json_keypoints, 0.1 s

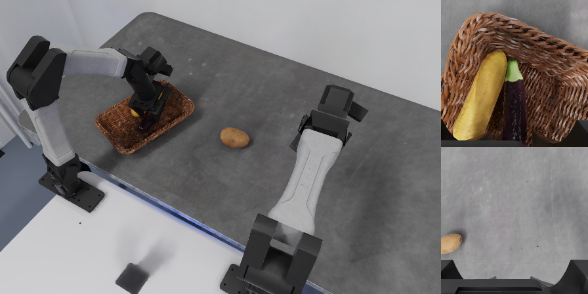R 296 -274 202, 56 4 -83, -14 -98 -14, 47. L 315 247 41, 30 4 -95, 8 -100 -1, 57. Camera -221 -313 895, 52 28 -81, 48 -88 0
{"right": {"points": [229.0, -278.6, 301.9, 300.5, -240.8, 207.1, 291.4, -306.6, 197.7]}, "left": {"points": [279.0, 243.1, 155.9, 317.8, 208.9, 40.9, 311.2, 286.0, 41.8]}}

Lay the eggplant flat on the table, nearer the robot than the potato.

{"right": {"points": [229.0, -278.6, 301.9, 300.5, -240.9, 207.1, 291.4, -306.5, 197.7]}, "left": {"points": [284.4, 242.5, 148.3, 323.8, 207.3, 33.8, 318.1, 284.3, 34.2]}}
